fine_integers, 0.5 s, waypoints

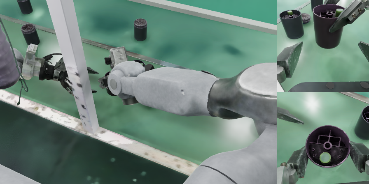R 579 114 103, 52 48 -71, 68 -74 0, 61. L 552 168 93, 40 -85 -34, -91 -42 0, 88. Camera 21 -227 790, 60 26 -76, 40 -92 0
57936,11437,10250,-24903,-9684,-10326,6111,55165,16847,9285,18267,-11675,12772,8820

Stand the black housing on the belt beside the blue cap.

58109,11670,10233,-24890,-9681,-10359,4876,56118,14918,8859,18261,-11678,12764,8820
